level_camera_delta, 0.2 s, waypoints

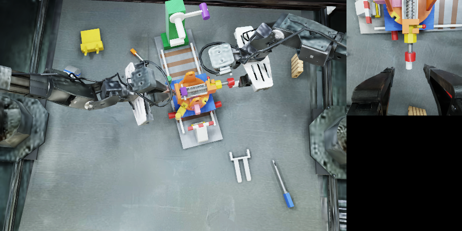R 168 798 305, -25 97 -8, -24 1 97, 42. L -3 834 271, 86 47 20, -24 2 97, 0. Camera 948, 1 97 25, 100 -1 0

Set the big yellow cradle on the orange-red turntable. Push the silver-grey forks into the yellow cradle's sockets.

R501499503501502500501
